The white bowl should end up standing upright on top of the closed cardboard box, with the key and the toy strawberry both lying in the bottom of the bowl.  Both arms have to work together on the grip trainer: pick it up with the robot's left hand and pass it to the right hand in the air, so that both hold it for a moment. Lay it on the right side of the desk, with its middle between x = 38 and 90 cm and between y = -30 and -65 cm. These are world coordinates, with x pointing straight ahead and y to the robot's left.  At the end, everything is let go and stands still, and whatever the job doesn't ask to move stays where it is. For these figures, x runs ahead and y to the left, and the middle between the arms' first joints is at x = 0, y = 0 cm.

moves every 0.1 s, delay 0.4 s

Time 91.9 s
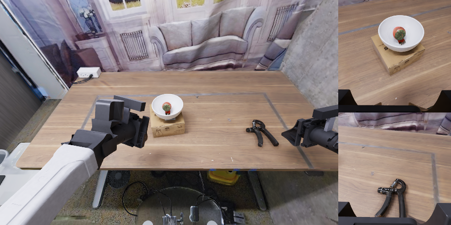C547 R610633343477545586597502524046 L466623335530564570593498462047

hold
hold
hold
hold
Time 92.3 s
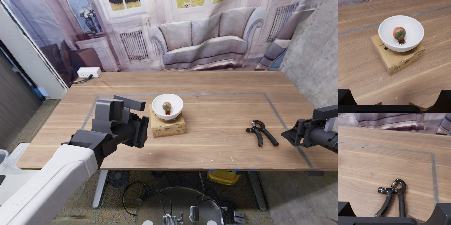C547 R610633343477545586597502524046 L466623335530564570593498462047

done
